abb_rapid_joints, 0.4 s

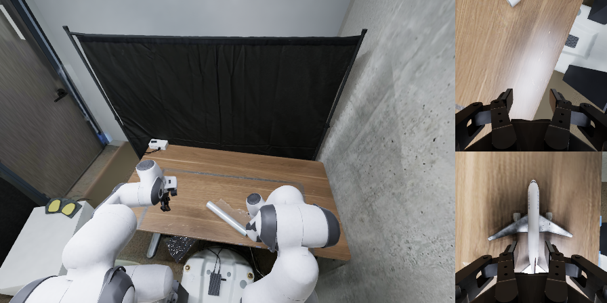R joints 8 10 -7 -155 -45 159 89, 378 -254 31, 1 -27 -96, -100 -1 0, 37. L joints 8 -30 -3 -157 -7 128 36, 361 271 239, 2 -6 -100, -95 -31 0, 50. Camera -90 -57 1151, 69 4 -72, 9 -100 3
T_ROB_R: MoveAbsJ [8.3,10.0,-7.5,-155.2,-45.3,159.4,88.9], vmax, fine, tool0;
T_ROB_R: g_MoveTo 37.2;
T_ROB_L: MoveAbsJ [8.0,-29.8,-3.4,-157.0,-6.9,127.8,36.5], vmax, fine, tool0;
T_ROB_L: g_MoveTo 50.3;

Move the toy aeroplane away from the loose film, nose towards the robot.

T_ROB_R: MoveAbsJ [8.3,9.8,-7.5,-155.5,-45.2,159.1,88.8], vmax, fine, tool0;
T_ROB_L: g_MoveTo 50.4;
